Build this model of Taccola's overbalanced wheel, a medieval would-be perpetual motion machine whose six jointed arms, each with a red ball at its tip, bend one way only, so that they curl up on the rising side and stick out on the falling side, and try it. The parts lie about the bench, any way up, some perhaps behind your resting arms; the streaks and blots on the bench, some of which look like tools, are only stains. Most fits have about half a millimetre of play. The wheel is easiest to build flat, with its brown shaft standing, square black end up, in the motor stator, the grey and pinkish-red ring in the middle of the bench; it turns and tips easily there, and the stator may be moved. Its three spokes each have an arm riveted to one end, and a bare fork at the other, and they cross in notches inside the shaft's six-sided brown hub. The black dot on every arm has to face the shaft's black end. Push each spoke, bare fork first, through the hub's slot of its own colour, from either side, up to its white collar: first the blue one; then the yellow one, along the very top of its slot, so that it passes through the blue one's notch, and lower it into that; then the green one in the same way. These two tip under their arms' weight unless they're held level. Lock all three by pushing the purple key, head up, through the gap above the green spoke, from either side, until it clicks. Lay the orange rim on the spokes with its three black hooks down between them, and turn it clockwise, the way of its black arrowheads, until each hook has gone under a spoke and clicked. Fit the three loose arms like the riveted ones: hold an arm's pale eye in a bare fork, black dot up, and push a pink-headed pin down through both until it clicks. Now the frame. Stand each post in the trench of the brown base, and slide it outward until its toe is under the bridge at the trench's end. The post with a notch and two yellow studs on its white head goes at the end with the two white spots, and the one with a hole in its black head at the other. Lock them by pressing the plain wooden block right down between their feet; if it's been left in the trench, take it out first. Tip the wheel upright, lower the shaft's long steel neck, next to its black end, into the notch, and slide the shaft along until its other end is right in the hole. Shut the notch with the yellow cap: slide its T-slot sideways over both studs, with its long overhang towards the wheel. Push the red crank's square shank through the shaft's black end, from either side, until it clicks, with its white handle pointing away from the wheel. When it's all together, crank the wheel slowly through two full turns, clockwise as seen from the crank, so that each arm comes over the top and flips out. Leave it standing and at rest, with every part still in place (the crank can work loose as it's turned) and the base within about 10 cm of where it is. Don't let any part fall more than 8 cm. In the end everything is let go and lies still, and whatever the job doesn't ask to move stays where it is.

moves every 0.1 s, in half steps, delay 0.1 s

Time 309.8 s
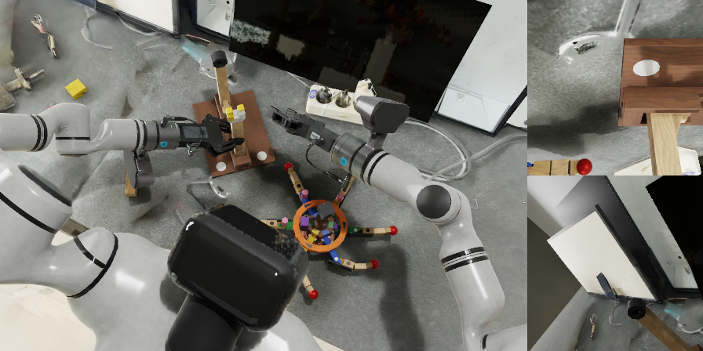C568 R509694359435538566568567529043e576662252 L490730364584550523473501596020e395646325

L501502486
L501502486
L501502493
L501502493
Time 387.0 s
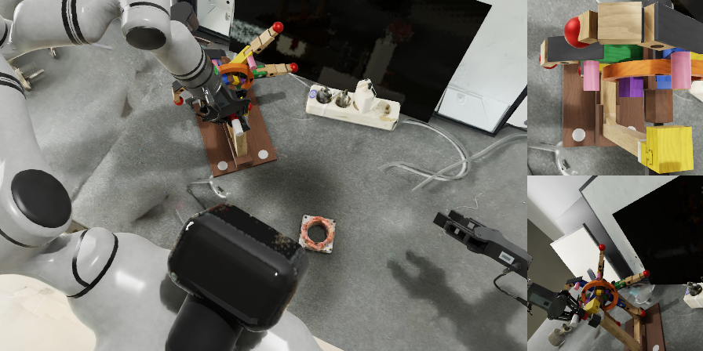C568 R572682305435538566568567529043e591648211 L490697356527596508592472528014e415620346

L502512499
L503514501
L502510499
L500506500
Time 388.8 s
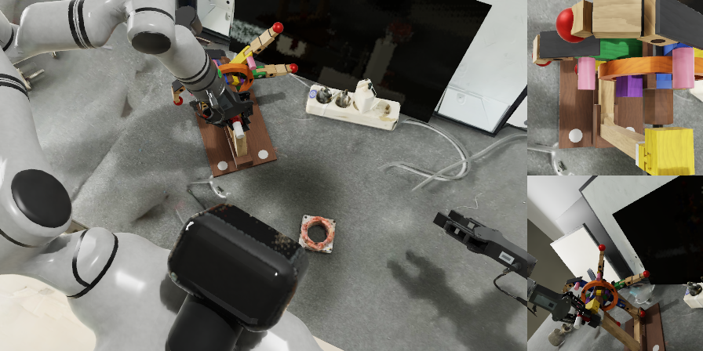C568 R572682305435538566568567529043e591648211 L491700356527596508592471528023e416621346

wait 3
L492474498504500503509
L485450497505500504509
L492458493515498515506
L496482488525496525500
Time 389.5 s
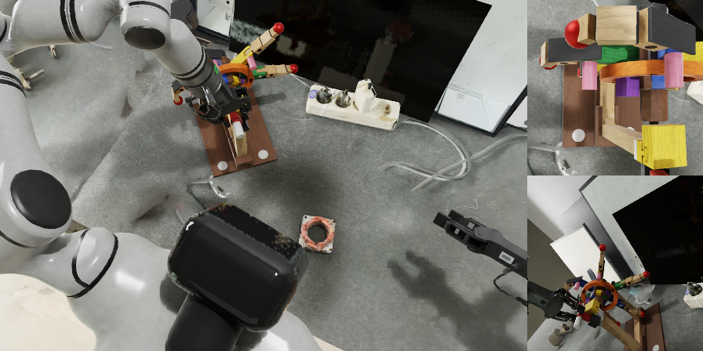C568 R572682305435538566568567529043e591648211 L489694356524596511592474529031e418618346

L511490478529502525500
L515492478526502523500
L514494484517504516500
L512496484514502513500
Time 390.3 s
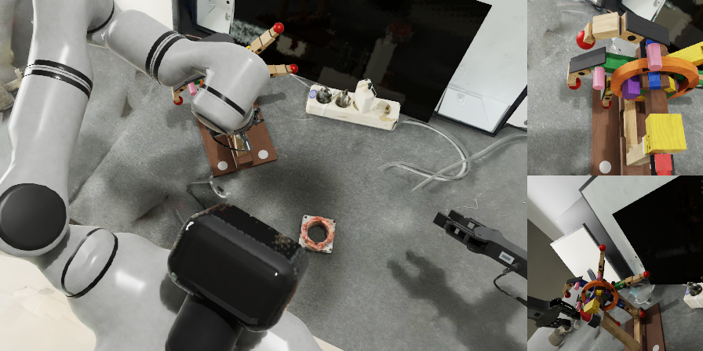C568 R572682305435538566568567529043e591648211 L491693350497593537596492528031e451613348

L505500488525496525500
L510500488516502517500
L507500492503504505500
hold
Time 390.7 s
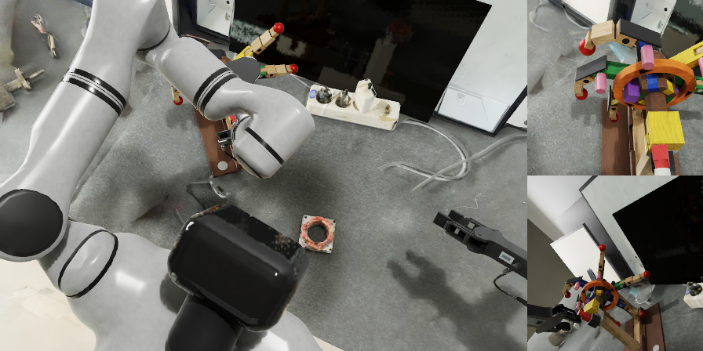C568 R572682305435538566568567529043e591648211 L492693348486587547596500529031e466614344

hold
hold
L498508505501500502495
L498516508501500502495
L498518505500500500494
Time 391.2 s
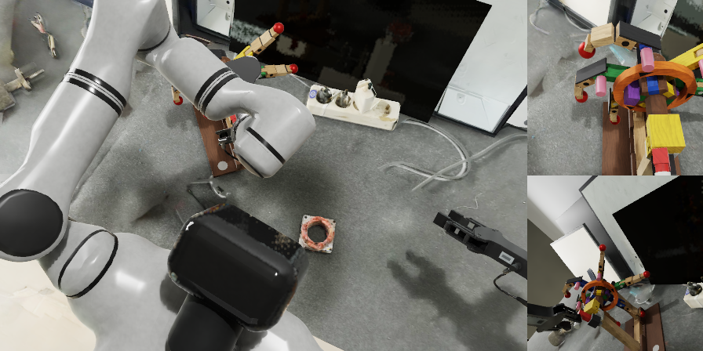C568 R572682305435538566568567529043e591648211 L491693349485587548596500529029e466614344

L499510503499502498495
L499510503e496490502
L499512507e498490501
L499512507
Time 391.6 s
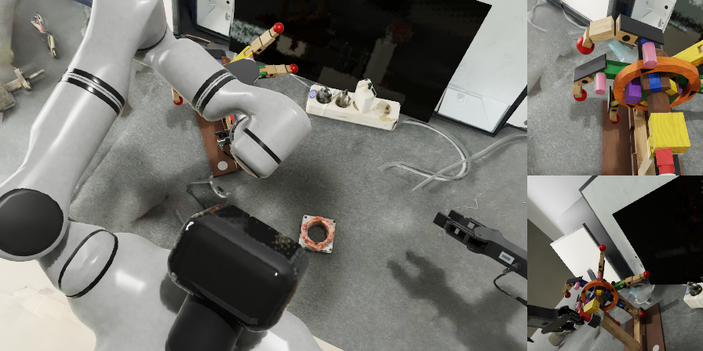C568 R572682305435538566568567529043e591648211 L491696350486587547596500528023e465614344

L499512507
L498508505
L499504503500500500495
L500502500500500500495
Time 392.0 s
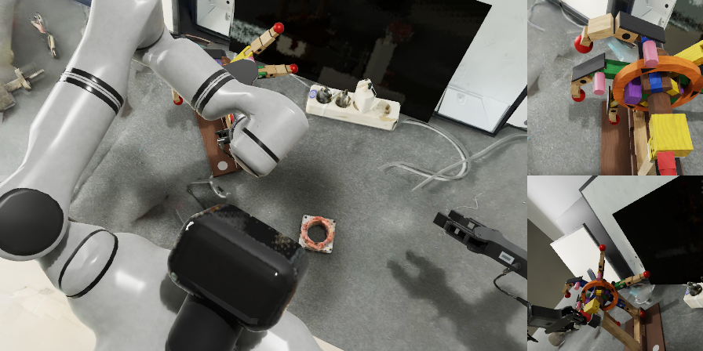C568 R572682305435538566568567529043e591648211 L491698351486587548596500528022e464615345

L500502500500500500494
L500502500500500500494
L500502500500500500494
L500500500500500500495
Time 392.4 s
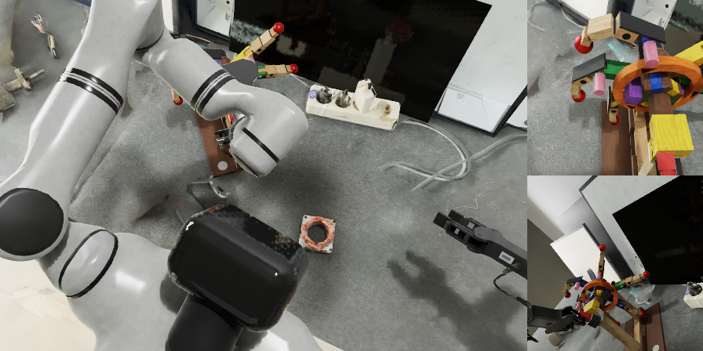C568 R572682305435538566568567529043e591648211 L490698351486587548596500528015e464615345

L502500499500500500495
L502500499500500500495
L500500500500500500507
hold
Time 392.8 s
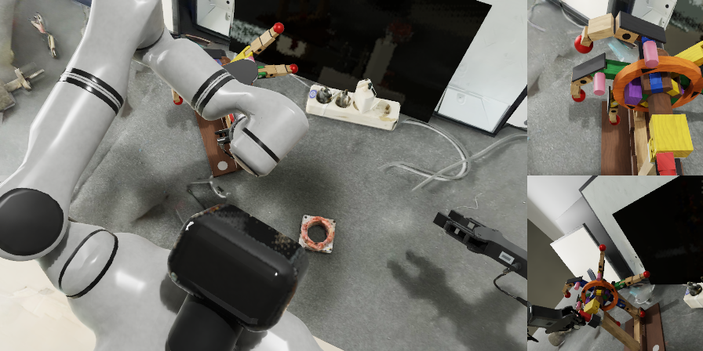C568 R572682305435538566568567529043e591648211 L491698351486587548596500528015e464615345

hold
hold
L510500502
L518500504
L522500504
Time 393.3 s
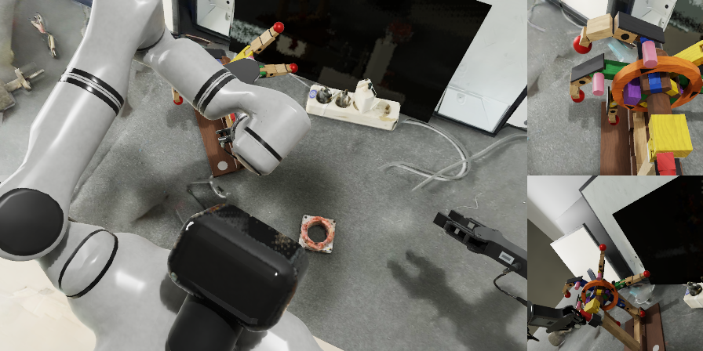C568 R572682305435538566568567529043e591648211 L491698351486587548596500529015e465615344

L522502504
L525504505
L525508505
L522512502
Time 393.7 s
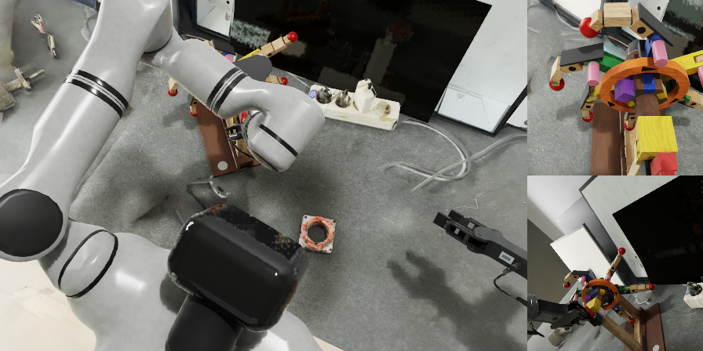C568 R572682305435538566568567529043e591648211 L496698353486587548596500529015e467615343

L519512501
L517512502
L515514503
L514518501
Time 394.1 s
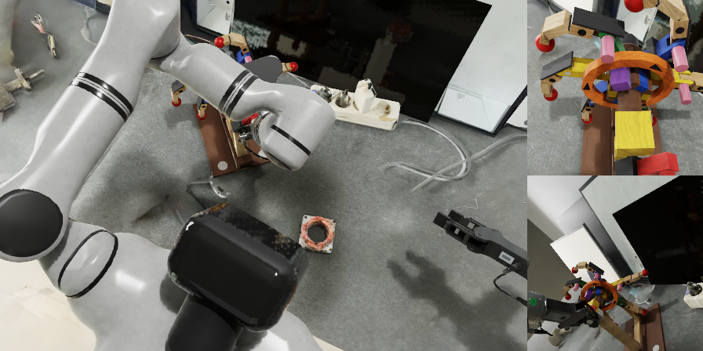C568 R572682305435538566568567529043e591648211 L499700354486587548596500529015e469616342

L514518501
L512520501
L509520500
L504522500
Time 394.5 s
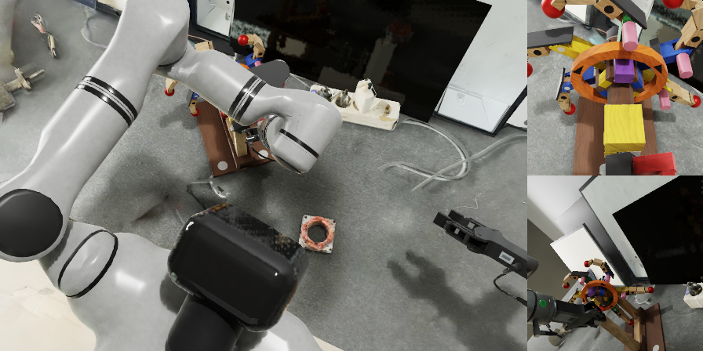C568 R572682305435538566568567529043e591648211 L502704354486587548596500528015e471619341

L504522500
L502522499
L499522498
L496524497
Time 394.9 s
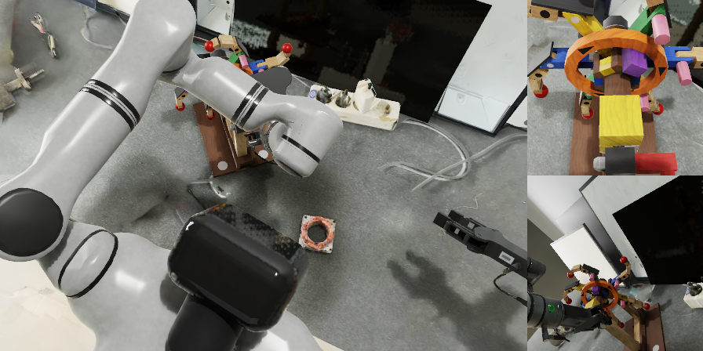C568 R572682305435538566568567529043e591648211 L503708355486587548596500528015e471621341

L494522497
L491520496
L491520496
L488520495
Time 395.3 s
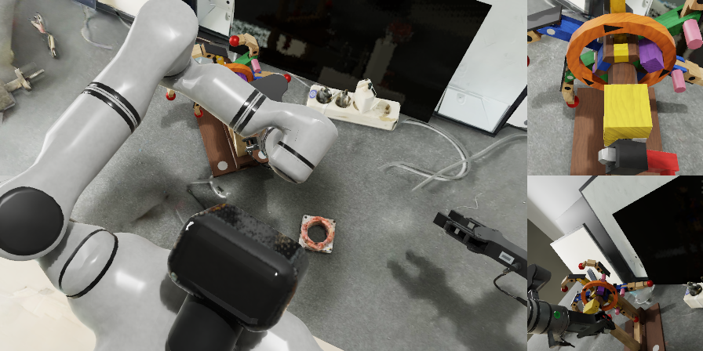C568 R572682305435538566568567529043e591648211 L501712354486587548596500528015e471624341

L487518493
L486516494
L484514495
L483512493
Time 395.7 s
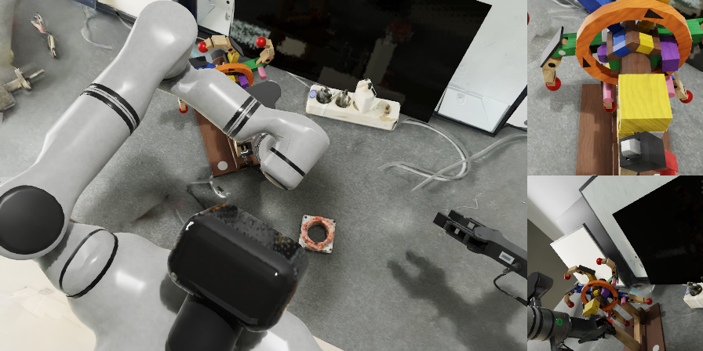C568 R572682305435538566568567529043e591648211 L499715353486587548596500528015e470626342

L480510492
L481506494
L479504495
L479500495
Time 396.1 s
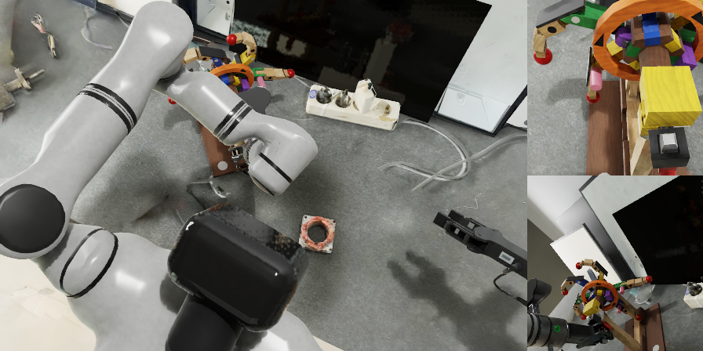C568 R572682305435538566568567529043e591648211 L495717352486587548596500528015e468627342

L478500493
L478498493
L477494494
L479490495
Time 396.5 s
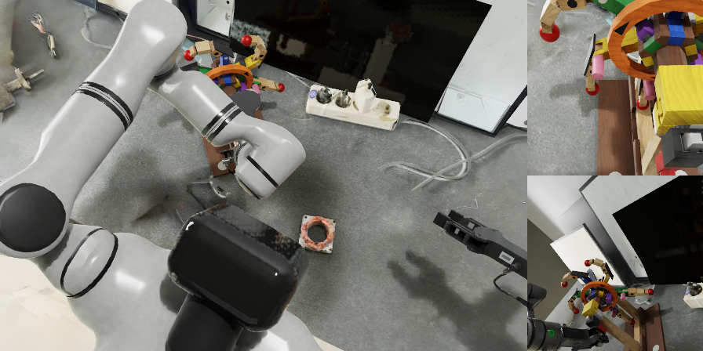C568 R572682305435538566568567529043e591648211 L491717351486587548596500528015e466627344

L480490497
L483488498
L483484498
L486482499
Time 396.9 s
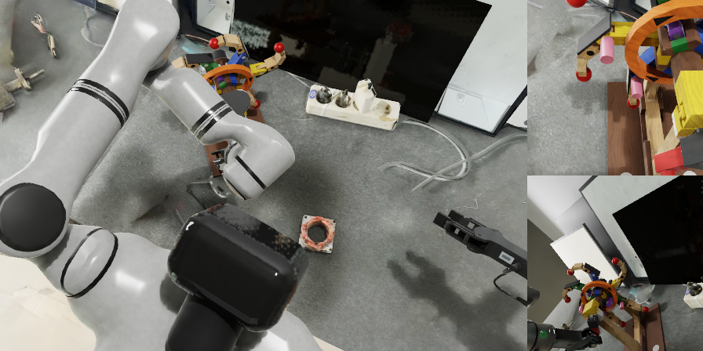C568 R572682305435538566568567529043e591648211 L487715349486587547596500528015e464626345

L486482499
L488480499
L491478500
L496478500
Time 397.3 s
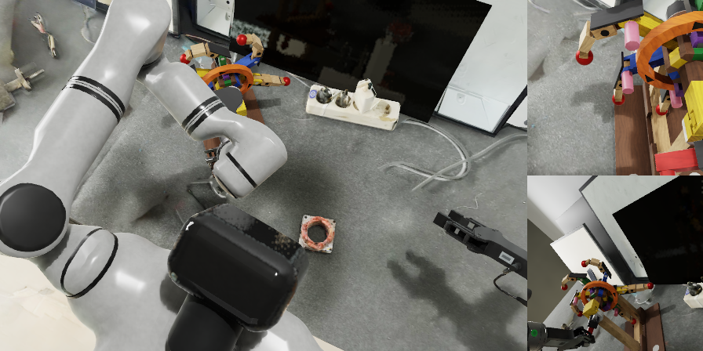C568 R572682305435538566568567529043e591648211 L484712349486587547596500528015e462624345

L496478502
L499476503
L499476503
L502476504e500494500
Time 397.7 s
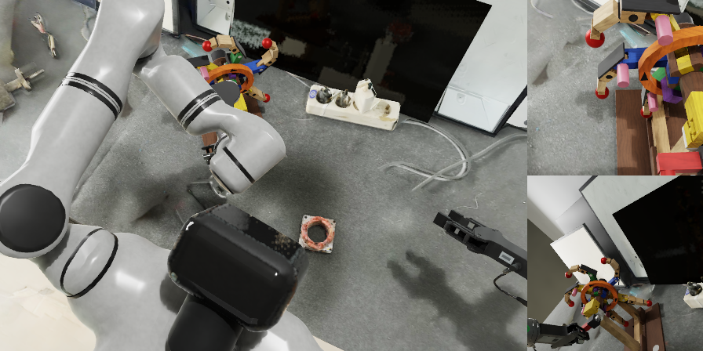C568 R572682305435538566568567529043e591648211 L484707349486587547596500528015e462621346

L505476504e500494500
L506480503
L509480504
L512480505
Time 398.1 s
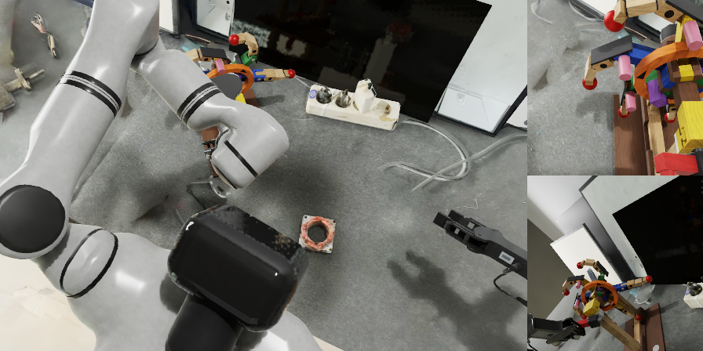C568 R572682305435538566568567529043e591648211 L485703349486587547596500528015e462619346

L513482507
L515484508
L517484507
L518486508
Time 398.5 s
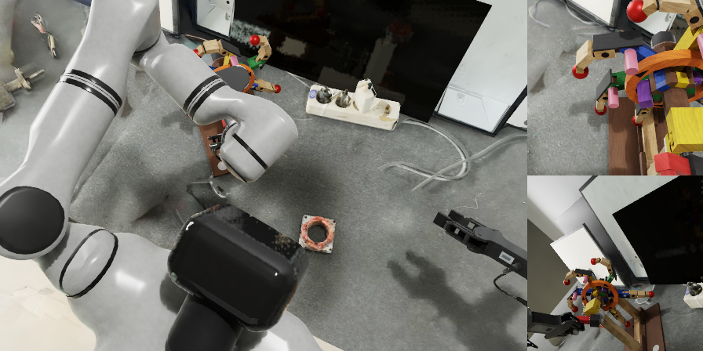C568 R572682305435538566568567529043e591648211 L488700350486587547596500528015e463617345

L518488508
L519492506
L518496504
L515498503
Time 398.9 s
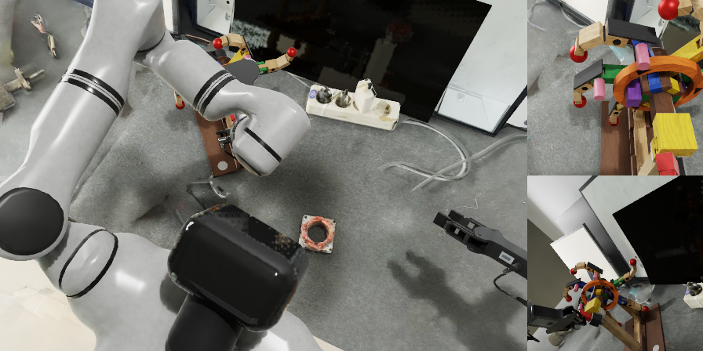C568 R572682305435538566568567529043e591648211 L491698351486587548596500528015e464616345

L515500503
L518500504
L518502504
L513502502
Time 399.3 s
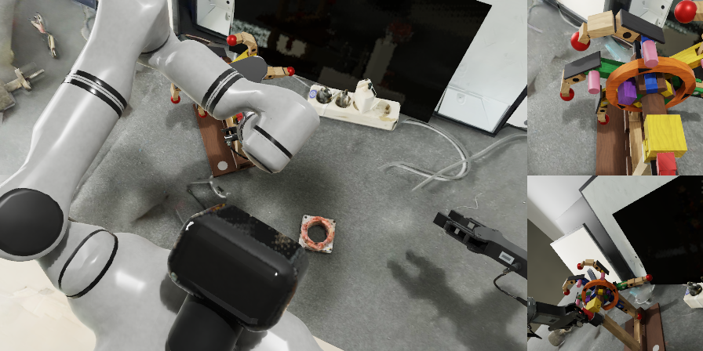C568 R572682305435538566568567529043e591648211 L494698352485587548596501529015e466616344

L506502499
L501502497
L501502497
L501502497
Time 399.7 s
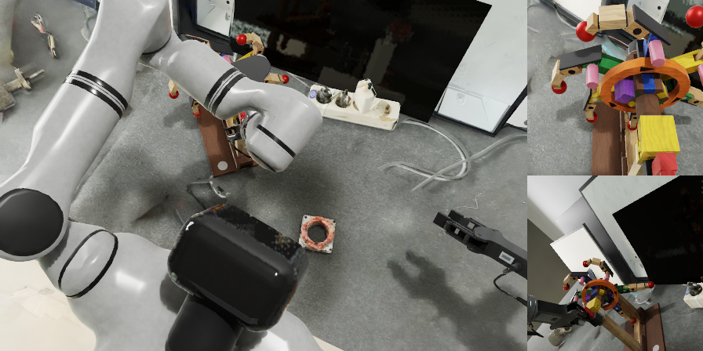C568 R572682305435538566568567529043e591648211 L495698353486587548596500528015e466616344

L501504497
L501504497
L501502497
L509506500
L517508502
L522512502
L519514501
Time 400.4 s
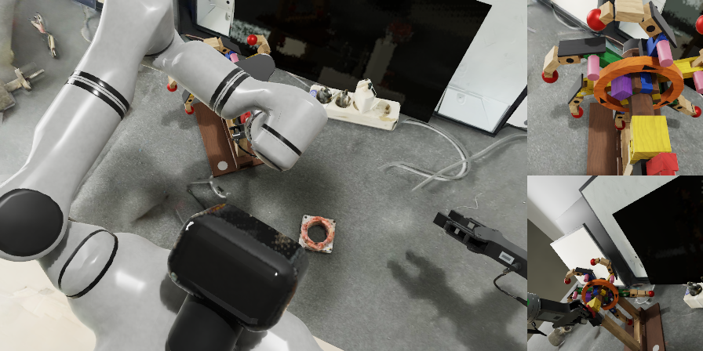C568 R572682305435538566568567529043e591648211 L497698353486587548596500529015e467616343

L517514502
L516514500
L514516501
L514518501
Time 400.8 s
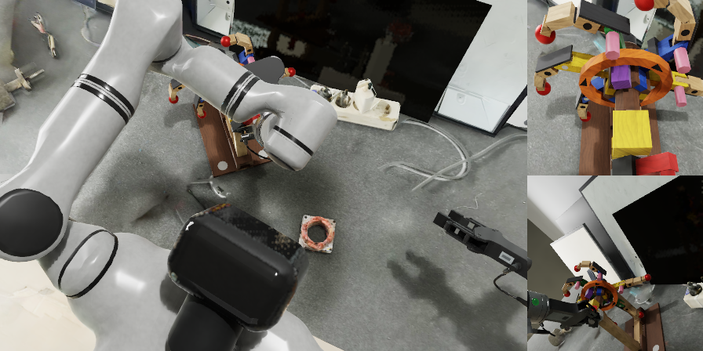C568 R572682305435538566568567529043e591648211 L500701354486587548596500529015e469618342

L512520501
L509522500
L504522500
L504522498
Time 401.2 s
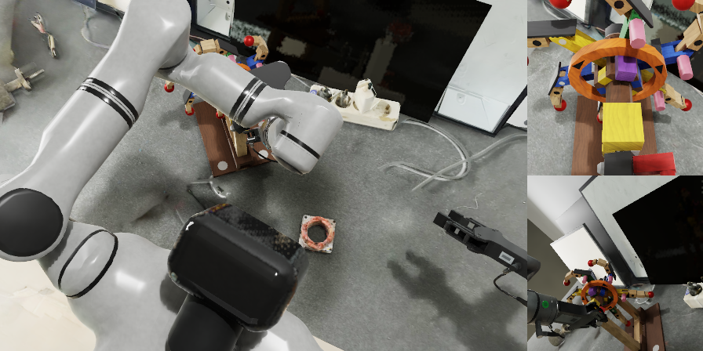C568 R572682305435538566568567529043e591648211 L502705355486587548596500528015e471620341

L502522499
L499524498
L496524497
L494522497
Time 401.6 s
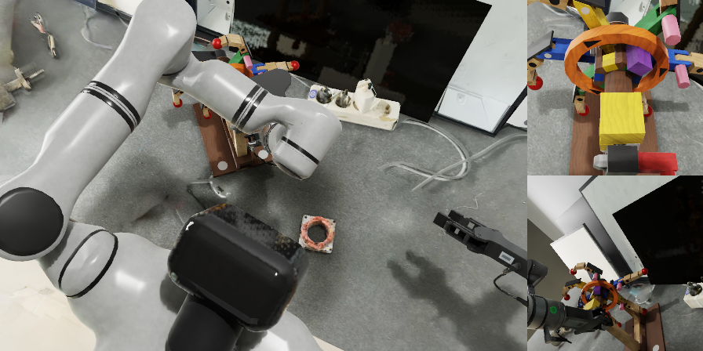C568 R572682305435538566568567529043e591648211 L502709355486587548596500528015e471623341

L492520498
L491520496
L488518495
L486516494
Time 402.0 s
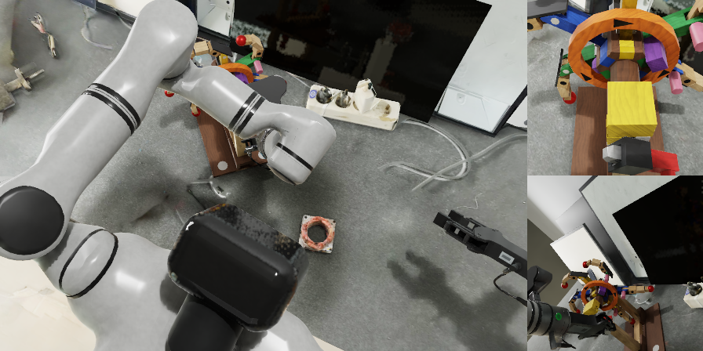C568 R572682305435538566568567529043e591648211 L501713354486587548596500528015e471625341

L486516494
L483514493
L483512493
L480510492
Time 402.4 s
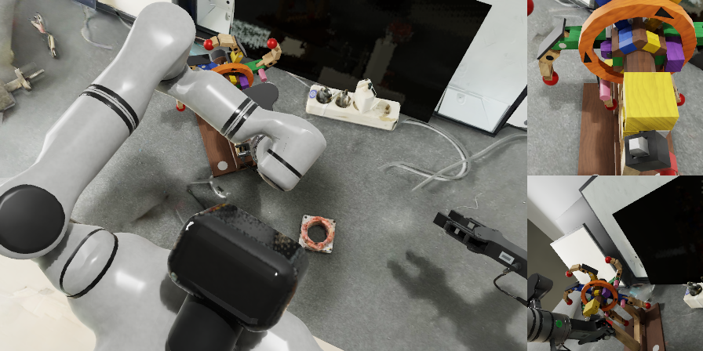C568 R572682305435538566568567529043e591648211 L498716353486587548596500528015e469627342

L480506492
L479504495
L479502495
L478500493
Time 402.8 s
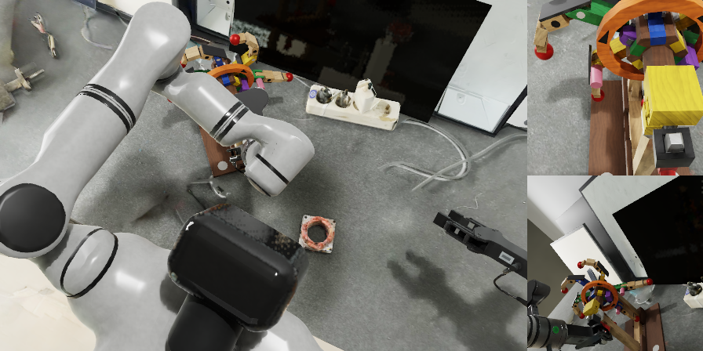C568 R572682305435538566568567529043e591648211 L494717352486587548596500528015e467628343

L478496493
L479494495
L478492498
L478490498
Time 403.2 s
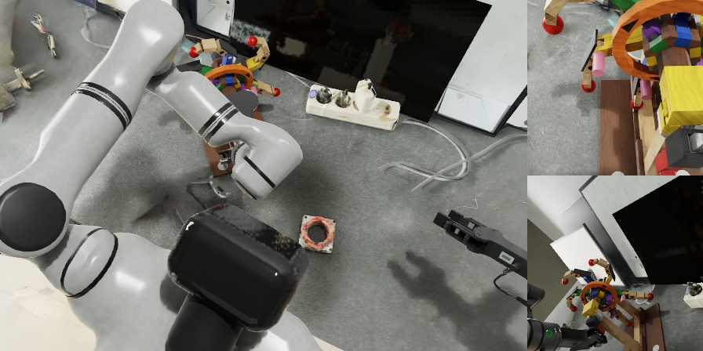C568 R572682305435538566568567529043e591648211 L490717350486587547596500528015e465628344

L480486497
L483484498
L486482499
L487482498
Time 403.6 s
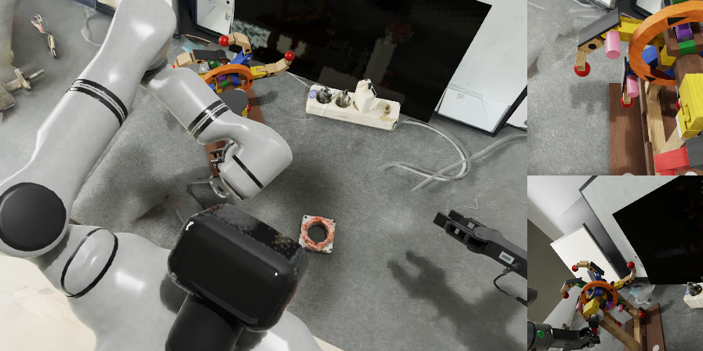C568 R572682305435538566568567529043e591648211 L487714349486587547596500528015e463626345

L488480499
L491478500
L494478501
L496478502
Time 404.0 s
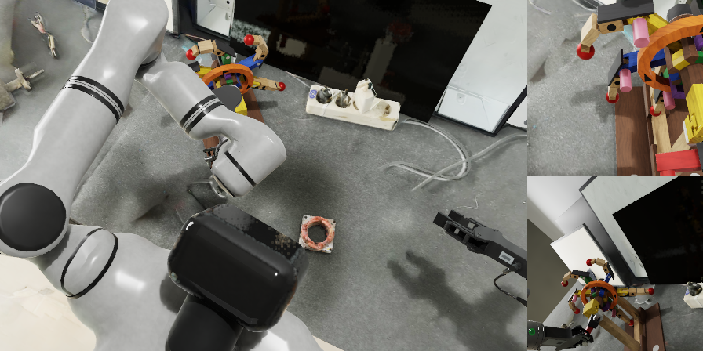C568 R572682305435538566568567529043e591648211 L484710349486587547596500528015e462624346

L499476503
L501476502
L504476503
L505478504
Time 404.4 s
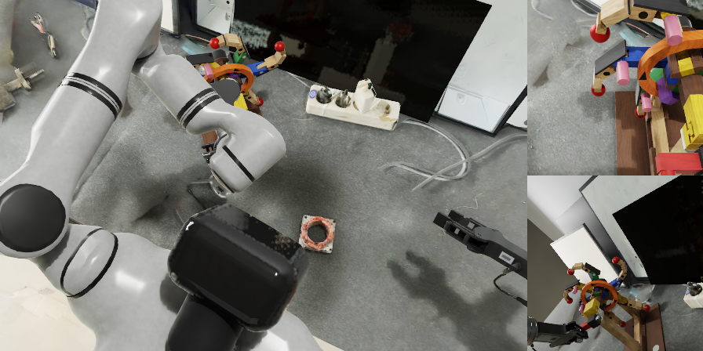C568 R572682305435538566568567529043e591648211 L484706349486587547596500528015e461621346

L507478505
L509480504
L512480505
L513482507
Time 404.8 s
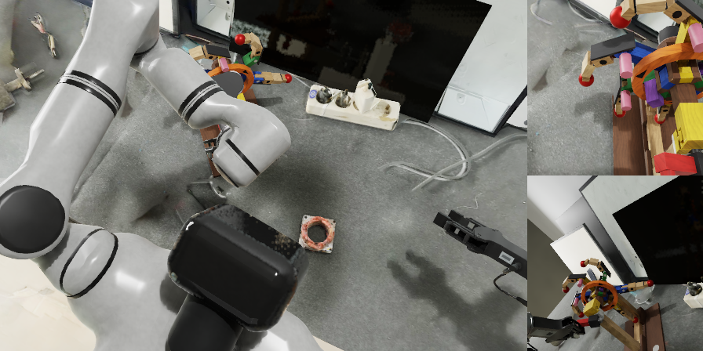C568 R572682305435538566568567529043e591648211 L486702349486587547596500528015e462618346

L515484508
L517484507
L518486508
L518488508
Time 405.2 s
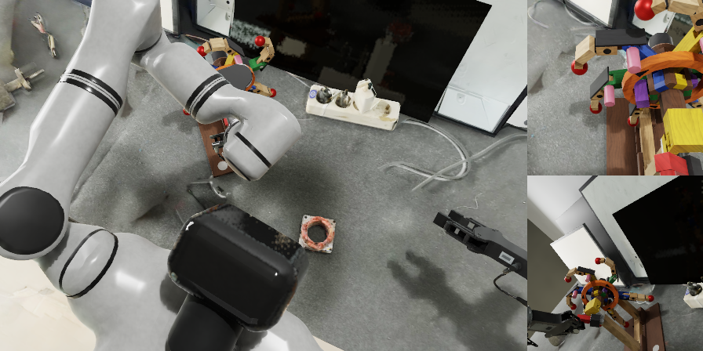C568 R572682305435538566568567529043e591648211 L489699350486587547596500528015e463616345

L520492508
L523494506
L523498506
L523502506
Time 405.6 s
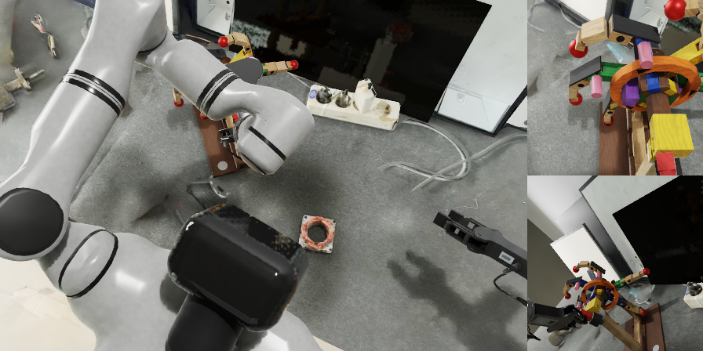C568 R572682305435538566568567529043e591648211 L492698352485587548596501529015e465615344

L517502502
L514504501
L514506501
L514508501
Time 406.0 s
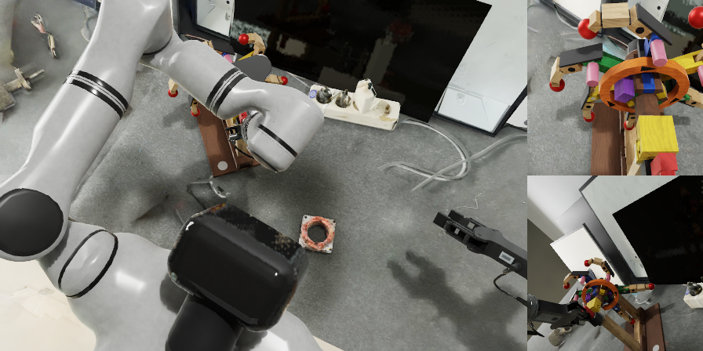C568 R572682305435538566568567529043e591648211 L495698353486587548596500529015e467616344

L513510500
L512510501
L512508501
L508506498
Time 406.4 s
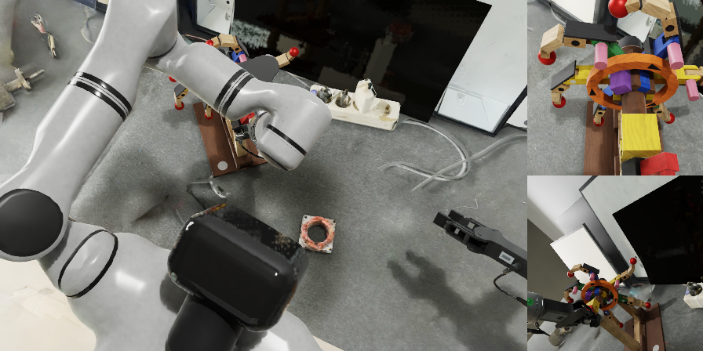C568 R572682305435538566568567529043e591648211 L498699354486587548596500528015e468616343

L504502498
hold
hold
hold
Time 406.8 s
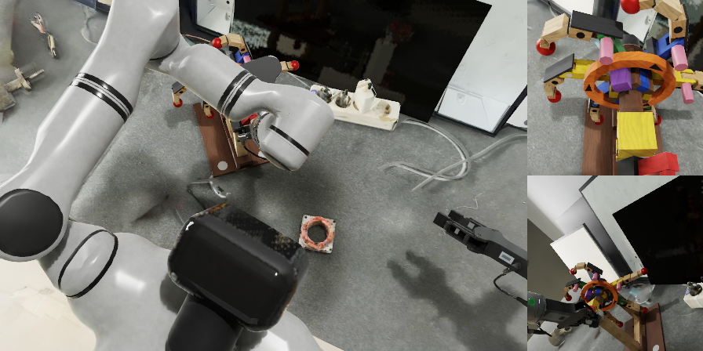C568 R572682305435538566568567529043e591648211 L499700353486587548596500528015e468617343

hold
hold
L499500498500500500518
L500500500500500500518
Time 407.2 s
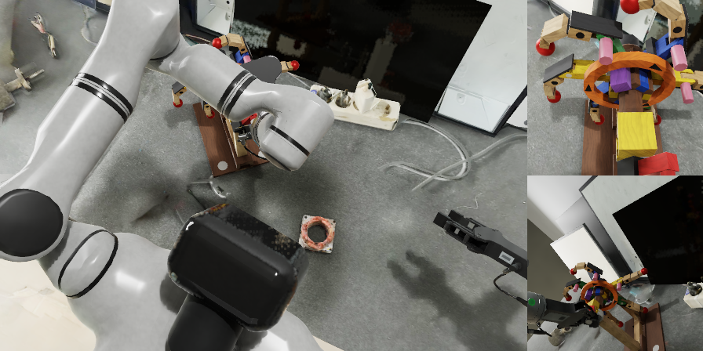C568 R572682305435538566568567529043e591648211 L499700353486587548596500528017e469617343

L500500500500500500512
hold
hold
hold
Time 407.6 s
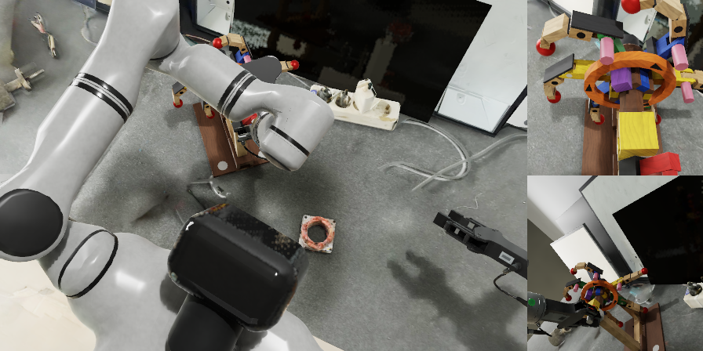C568 R572682305435538566568567529043e591648211 L499700353486587548596500528031e469616342

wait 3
L503482489
L507462478
L509452475
L507450476
L504470486
